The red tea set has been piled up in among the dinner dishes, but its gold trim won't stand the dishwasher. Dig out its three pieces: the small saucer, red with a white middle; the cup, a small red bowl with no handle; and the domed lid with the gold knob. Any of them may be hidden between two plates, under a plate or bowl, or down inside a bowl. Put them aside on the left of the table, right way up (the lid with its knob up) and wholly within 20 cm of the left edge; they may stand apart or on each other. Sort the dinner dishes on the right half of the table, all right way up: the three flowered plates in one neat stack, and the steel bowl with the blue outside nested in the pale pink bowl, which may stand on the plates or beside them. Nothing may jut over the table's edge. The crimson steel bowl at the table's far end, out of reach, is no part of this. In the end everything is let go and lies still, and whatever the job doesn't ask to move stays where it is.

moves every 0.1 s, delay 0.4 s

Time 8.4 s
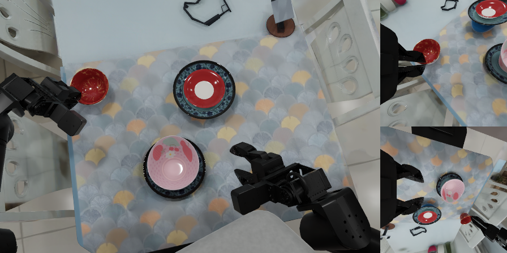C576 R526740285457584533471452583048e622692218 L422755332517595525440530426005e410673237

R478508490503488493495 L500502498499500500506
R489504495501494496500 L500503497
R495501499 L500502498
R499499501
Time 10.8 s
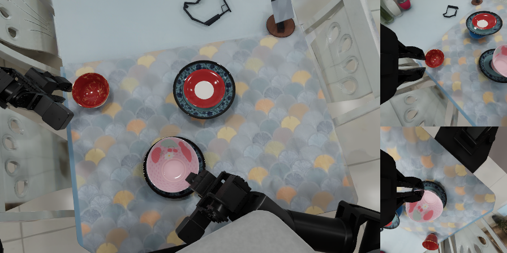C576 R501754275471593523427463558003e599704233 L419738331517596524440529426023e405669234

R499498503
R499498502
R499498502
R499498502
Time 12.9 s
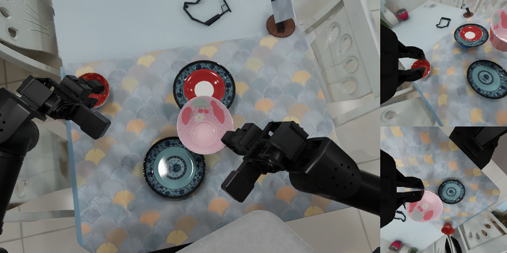C576 R525729298468592522427462557003e620687245 L444739330522592533443540428023e407678228

R554527546 L572509491504501494496e532528497
R552533543 L571508491504501494500e534527497
R548539540 L556506491503501495500
R546543538 L540505492502501497500
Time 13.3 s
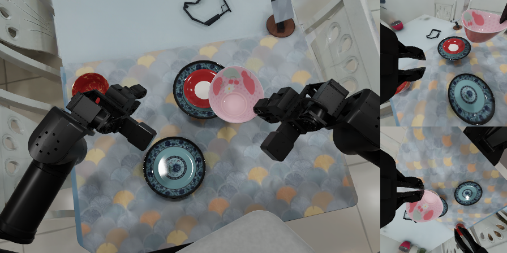C576 R545729318469592522427462557003e630674247 L472740329530586541446551432023e414687225

R535543530498501499497 L520504495
R529541524 L509503496
R515530513 L502502498
R508522505 L502501498
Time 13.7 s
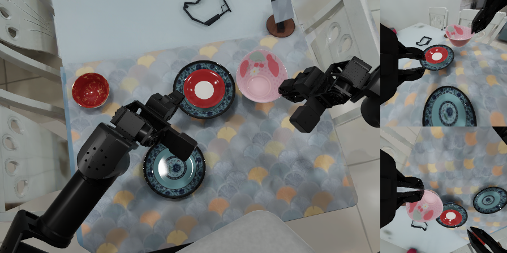C576 R565743335470593523427462557003e630672250 L496742327535581546449558436020e425695225

R501511500499501500521 L502501498
R501504499499501500521 L502502498
R502501499500500500517 L501502498
R502501499500500500507 L501501499
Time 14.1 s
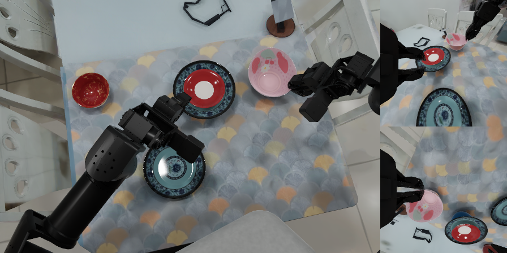C576 R574758343471593522427464558003e624675255 L499743326536581546450559437020e427697225

R503502498
R504502498
R503502498
R503501499
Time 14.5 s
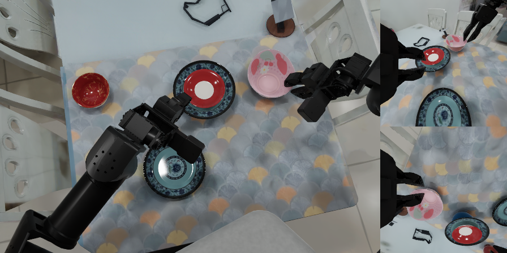C576 R573759343470593522428463558022e623676256 L499743326536581546450559437020e427697225

R503501499
hold
hold
hold
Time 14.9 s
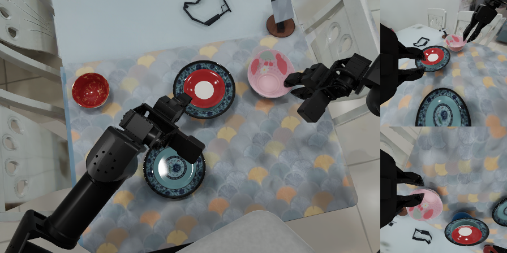C576 R573759343470593522428463558023e623676255 L500743326536581546450559437020e427697225

hold
R503490498 L504506502
R506479496 L507512504
R507461500 L511517507
R506449502 L512519510
R504455505 L510515508
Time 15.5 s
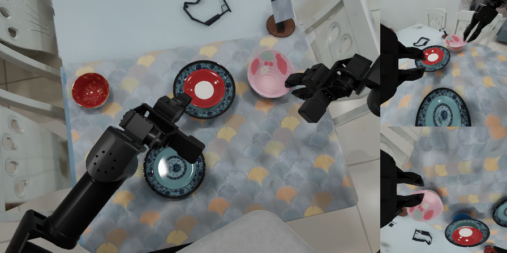C576 R574759342471593521428464559023e624675255 L500744326536581546450559436020e427697225

R502466506 L506510506
R500483503 L503504504501501500480
R499493503 L502501502500501500480
L500499502500500500488
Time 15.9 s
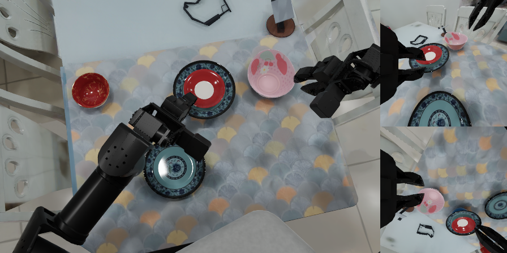C576 R577744342471593521428464559023e629670253 L504751329536581546450558436020e431698227

L500500501
L500490500502500498500
L500480500504500497500
L499475501505500496496
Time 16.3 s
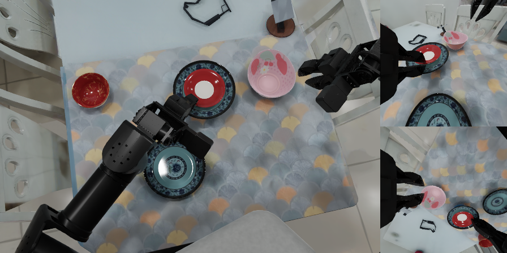C576 R577738343471593522428464559023e630668254 L505752330537581546450559436005e433698228

L499474501505500496500
L498483502504500498500
L499494502
hold
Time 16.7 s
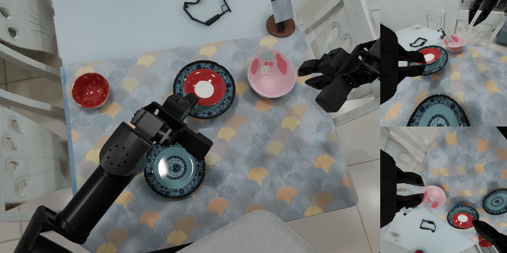C576 R577738343471593522428464559023e630668254 L505748330539579548451562439004e431698227

hold
hold
hold
hold
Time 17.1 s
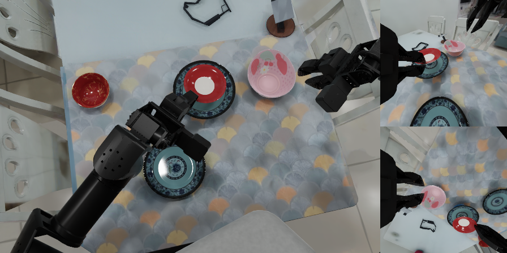C576 R577738343471593522428464559023e631668253 L505743330541576551452565441003e429698225

hold
R493503492501500501500 L490497495501497499498
R486505484502500503500 L480496490501495499498
R477511468503499505500 L463497480501494500498
R469514459505500506500 L451497473502493500498
R463518449505499506500 L443500469502492500498
R460519446504498507500 L442501467502493500498
R460519445504499507500 L441500467502493500498
R460518446505499507500 L440500466501493500498
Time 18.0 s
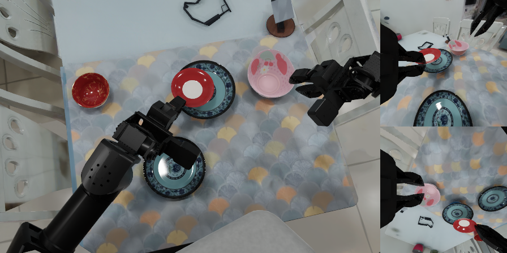C576 R569739336465590527431456557023e634667247 L494741325538574556457567439003e422697216

R459518445505498507500 L440502466501494500498
R459519444504499508500e497521471 L439503467501494501498
R457519443504499509500e492528467 L440510467501493501498
R458519444504500508500 L442516467501493501498
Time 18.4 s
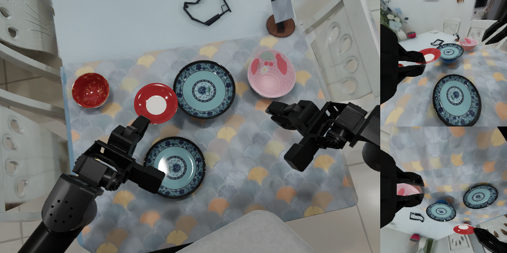C576 R552746317456583536436444552023e639665236 L471741312532572562465570438003e407689197

R458518445503500508500 L452533470500494501498
R456518445503500509500 L461545477500494501498e504499484
R459518448504500508500 L479553485499496500498e515525488
R462519448503500507500 L493553494499497500498
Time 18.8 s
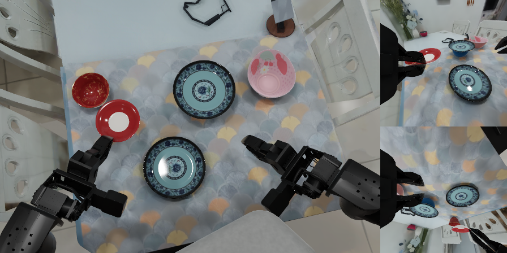C576 R536752298448573544442432545023e637673225 L447743300527569567472572437003e395673182

R472515461502500506500 L501537499
R480511471501500504500 L503523499
R492506487 L501510501501500499517
R497504493 L502504500500500499517
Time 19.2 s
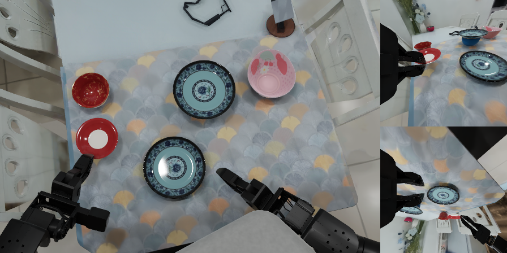C576 R517758276439562550451421538023e629685210 L433763293521569570475572436003e396672176

L501501501500500500513
L502501500500500500505
L502501499
hold
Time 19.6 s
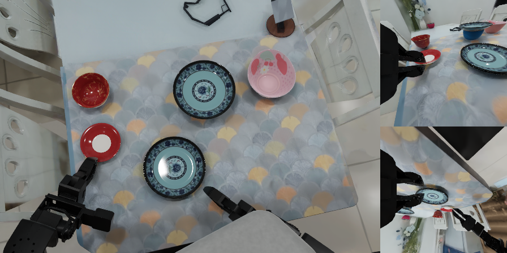C576 R511761269437559551454419537023e625688204 L433768292521568570476573436010e399678176

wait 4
R495506504 L498492492
R489512507 L495484484
R482516512 L492468488
R478519514 L493455494
R482512514 L495456500
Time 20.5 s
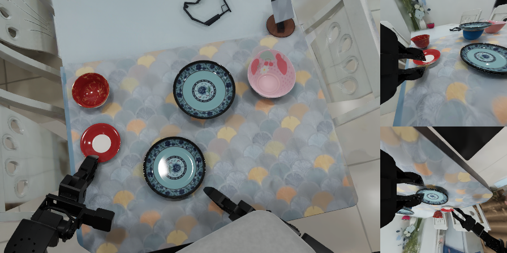C576 R511762269437559551454419537023e624689204 L434768292521568570476573436018e399676176

R487505511 L498466501
R493501506500500500476 L499483501
R497500501500500500476 L500494501
R499500500500499500485
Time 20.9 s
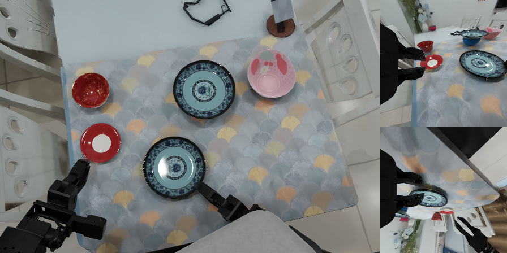C576 R504768273437559551454419537023e617695205 L431755288521568570478573435018e392663175

R498499500500499500491
R499492500501500502491
R500485500503500503491
R500482500503499504491
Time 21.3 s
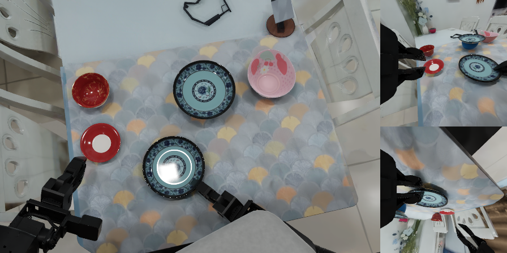C576 R502769275437559551454419537009e615697206 L431749288521569570476573436018e389654178

R499479502504500505491
R499485503503500503491
R499493501
R500496502
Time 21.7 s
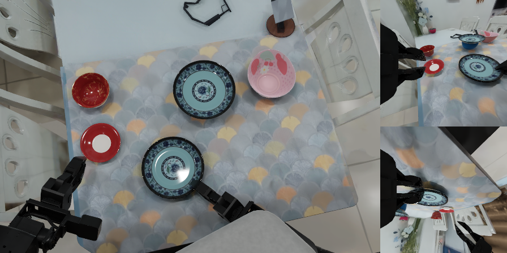C576 R502767275436557551456418536009e616697206 L431748288521568570476573436018e389654178

R500496502
R499496502
R499497502
R499498501
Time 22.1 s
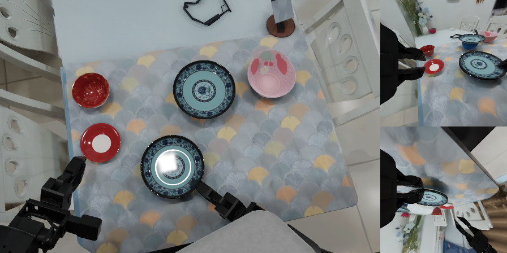C576 R502763275434554552458416534009e617696206 L431748288521568570476573436018e389654178

R500498501
hold
hold
hold
hold
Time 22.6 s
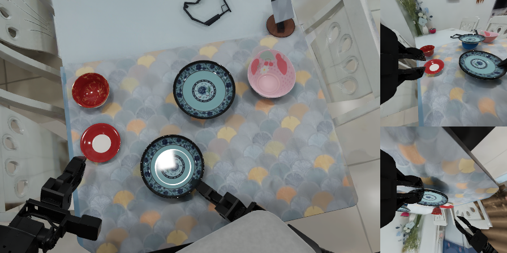C576 R502762275434553553458415534009e617696206 L431748288521568570476573436018e389654178

R512500502500501500491
R524499503500502500491
R543500504499504499491
R554500504498505500491
R561501507498505499491
R561501508498505499491
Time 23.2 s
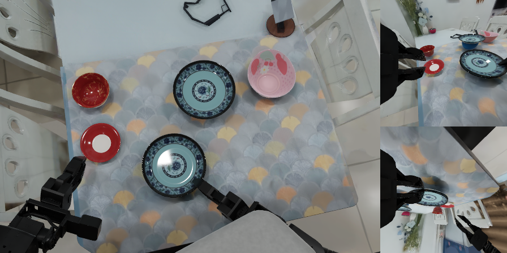C576 R505762276434553554459415533009e620693206 L431748288521568570476573436018e389654178

R560501510499505499491
R559502510499504499491
R559503512499504499491
R560504514499504498491
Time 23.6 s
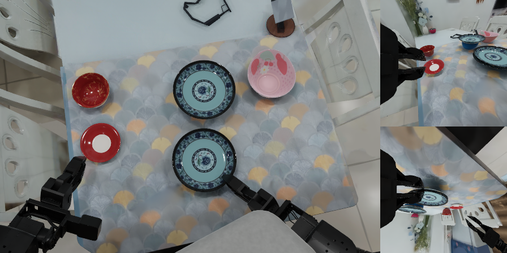C576 R527761279438554557462416538009e632681208 L431748288521568570476573436018e389654178

R552511512498503498491
R543516510499502498491
R526519505
R512521502
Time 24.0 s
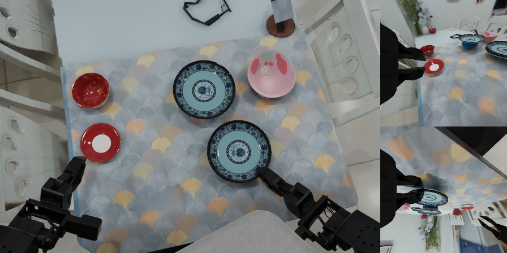C576 R550761284441554561465416541009e642666214 L431748288521568570476573436018e389654178

R502513500499501500514
R502506501499501500513
R502503500499500500511
R503504499
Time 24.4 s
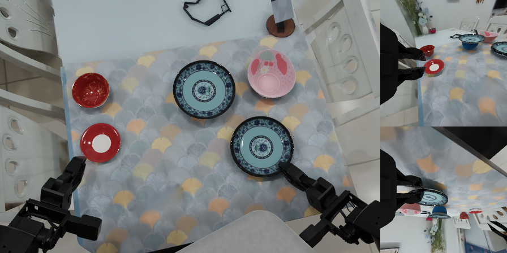C576 R564766287444555561465417543009e644660218 L431748288521568570476573436018e389654178

R504504499e499502495
R504504499e499502495
R502503498
R501502498
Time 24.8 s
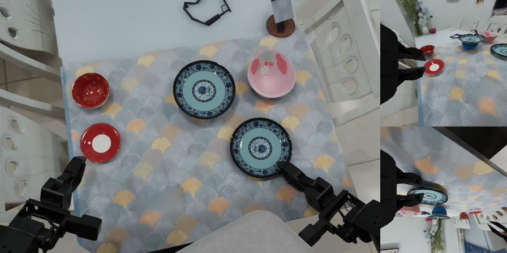C576 R564768288443555561465416542021e643663217 L431748288521568570476573436018e389654178

R501501499
hold
hold
R507499492
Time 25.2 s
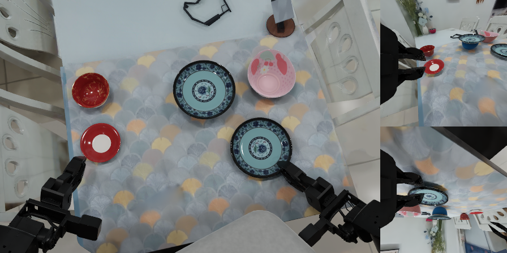C576 R564768288443555561465417543022e643663216 L431748288521568570476573436018e389654178

R513498485
R510490488
R504481494
R485479511500499499500
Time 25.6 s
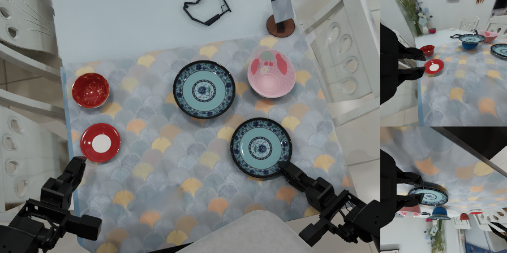C576 R565768287443555561466417543022e643662216 L431748288521568570476573436018e389654178

R470483523
R459478539
R454476545502500500500
R452475546
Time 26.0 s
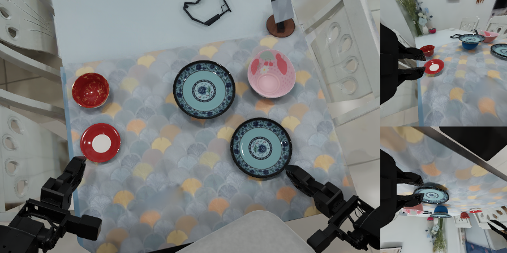C576 R568764284444556561465417544022e645656220 L431748288521568570476573436018e389654178

R451474546
R454475545502500500500
R456476544
R466481533
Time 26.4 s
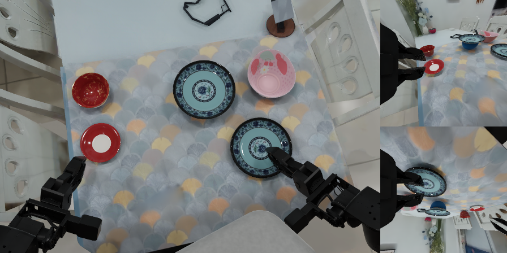C576 R550757300446558560462419544022e641667219 L431748288521568570476573436018e389654178

R476486524
R489494511
R496496504
hold
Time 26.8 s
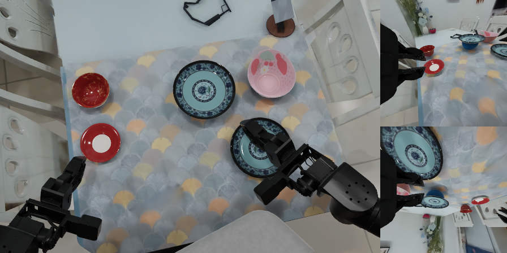C576 R535749315446558561462419544022e633681222 L431748288521568570476573436018e389654178

hold
hold
R495505504
R490511508
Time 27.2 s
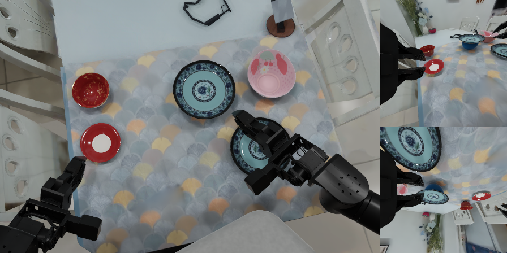C576 R531747319446557561462418543022e629685225 L431748288521568570476573436018e389654178

R484516513
R481518517
R484511515
R489505512
R495501507500500499478
R498500502500500499478
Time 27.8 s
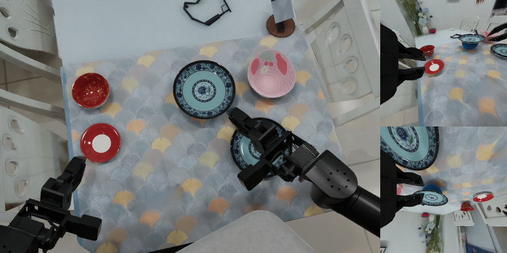C576 R526752323446557561462418543022e624690227 L431748288521568570476573436018e389654178

R500500500500500500486
R499499500
R499489500
R499479500501500501500
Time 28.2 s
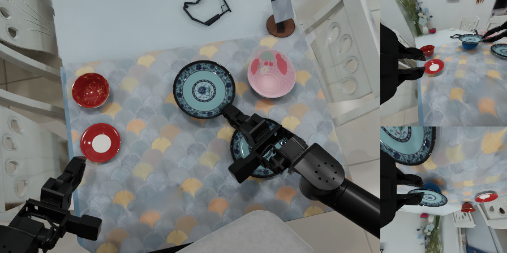C576 R523754326446558561462418543009e619694230 L431748288521568570476573436018e389654178

R501473502
R502473502502500501496
R501483502
R501493502
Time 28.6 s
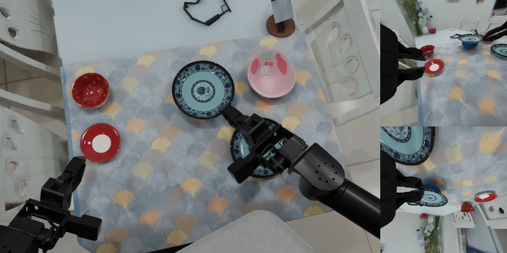C576 R522751326446558561462418543004e620693230 L431748288521568570476573436018e389654178

R502499501
R502499501
R502499501
R501498501
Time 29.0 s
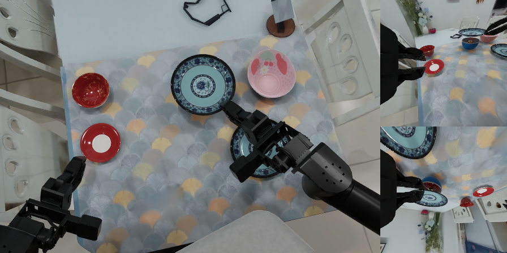C576 R522745326445556562463417542004e622692230 L431748288521568570476573436018e389654178

R500498501
hold
hold
hold
R508500493 L510499506497500500505
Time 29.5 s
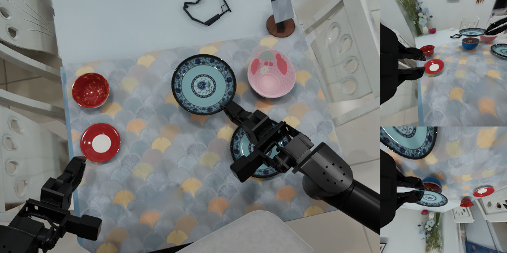C576 R522744326445556562463417542004e622691230 L431748288521568570476573436018e389654178

R515500487 L519499513495501499505
R528503473498500499496 L538494527493502498510
R537503464 L550495535490502498508
R544508458498500498496 L561491544490503497510
R546512455498500498496 L562492545489503497506
R545517454497500498496 L563492545489503497507
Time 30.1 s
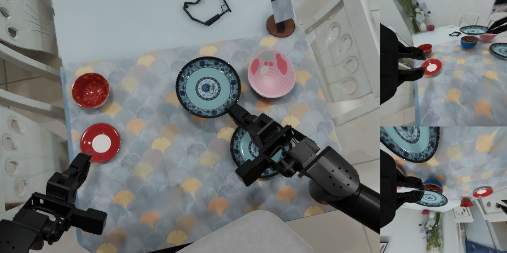C576 R527744323445556562463417542004e627687227 L435749291521574564475568431023e391662180

R544522454497499497496 L562494544488503498505
R541527456497499498496 L561495544488503498506
R539530459497499498496 L561495543488503498500
R531528470497500497496e504487498 L560497542488503498505
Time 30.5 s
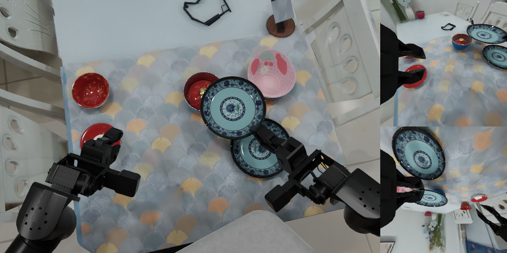C576 R544746307446557562463418543004e640669221 L457749305524584548474553420033e405686196

R521522479498500498496e501498493 L559497542487503499500
R510510491 L557499539487503499505
R505505496 L556499538488503499500
R501502498 L541502528491502500500
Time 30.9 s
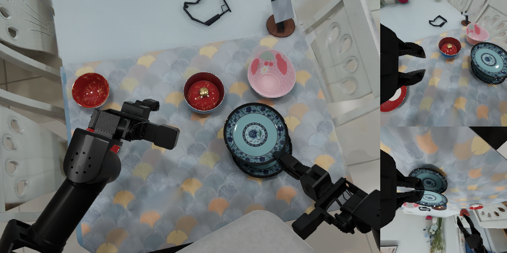C576 R559755292446559560461419545004e646653223 L481749321528591530472537412038e424695224

R500502498 L529501521494501500500
R500501499 L513502510496500500500e517480518
L504498504e503490508
L497499502
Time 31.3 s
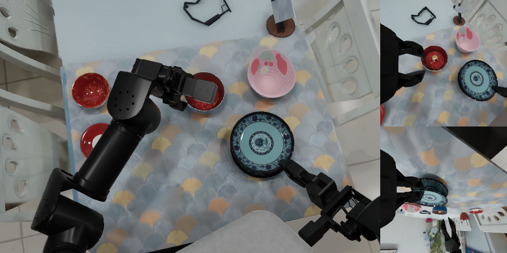C576 R563758288447560560461420545004e646653222 L503749335530595512470521407043e446687248

hold
hold
hold
hold
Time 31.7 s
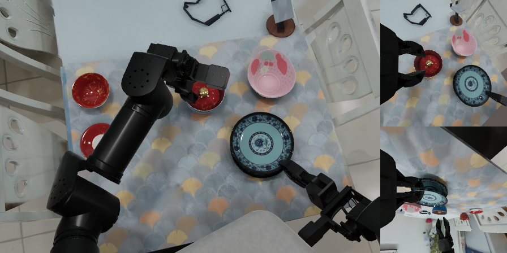C576 R563759288447560560461420545004e646653221 L508750339531595507469517406043e454680255

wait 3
R500507500
R499513500
R499513501500500499496
R499510502
R499505502501500500514
R500502501501501500509
